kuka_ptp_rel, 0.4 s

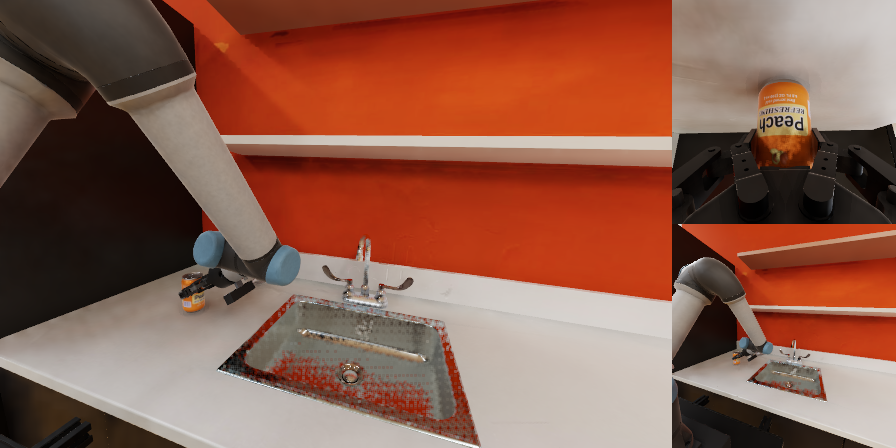R joints -192 -61 116 -125 -34 67, 542 228 61, 0 85 -53, -100 0 1, 53. Camera 19 -328 385, 95 26 -17, 27 -96 5

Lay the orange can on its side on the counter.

PTP_REL {A1 -0.02, A2 -0.83, A3 -0.17, A4 1.01, A5 0.00, A6 -0.03}
GRIP(12.8)
